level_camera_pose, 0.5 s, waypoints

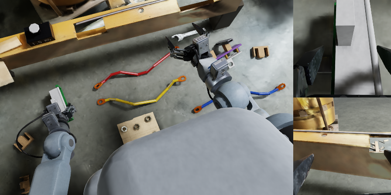R 109 831 378, -46 28 84, 88 1 48, 101. L -374 1142 159, -26 79 55, 90 0 43, 75. Camera 1206, 0 98 17, 100 0 0
R527708345454528584588501548101 L406785290474579555590500543075

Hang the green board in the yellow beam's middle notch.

L405789292474579555590500543076
